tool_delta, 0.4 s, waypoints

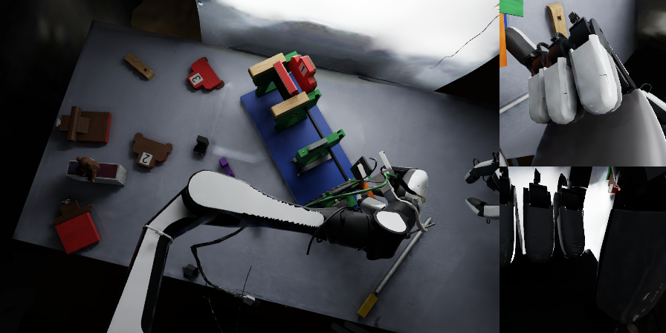R 458 843 163, -77 63 9, 2 16 -99, 27, tips 44 100 71, 47 47 76, 26 78 11, 41 75 -2, 54 74 -18. L 255 885 164, -29 95 -12, 85 32 41, 14, tips 40 -91 73, 40 -50 76, 23 -72 15, 36 -75 1, 52 -72 -12. Camera 985, 0 97 24, 100 0 0

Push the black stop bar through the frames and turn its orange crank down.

R500500500500500500505t500499500i500500500 L502500510528499499486t500500500
